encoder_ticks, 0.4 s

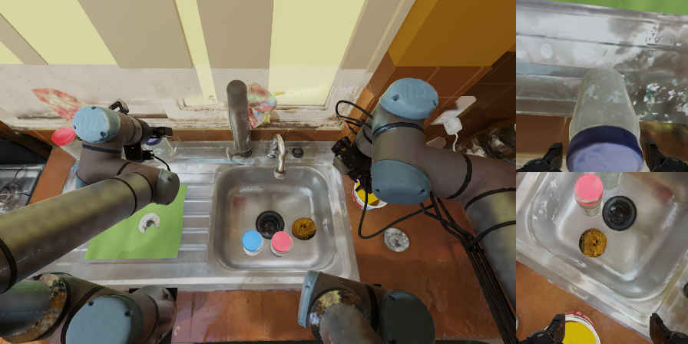R joints 76 -112 130 -111 -92 46, 345 -260 178, 3 -5 -100, 87 50 0, 88. L joints 75 -86 136 -169 -79 -17, 531 342 119, 52 5 -85, -8 100 0, 87. Camera 75 3 754, 44 -2 -90, -1 -100 1
2911,778,3529,791,1002,2576,88,2897,1064,3590,129,1145,1855,87

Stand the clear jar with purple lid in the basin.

2911,778,3529,791,1002,2576,88,2896,1065,3592,126,1145,1855,84
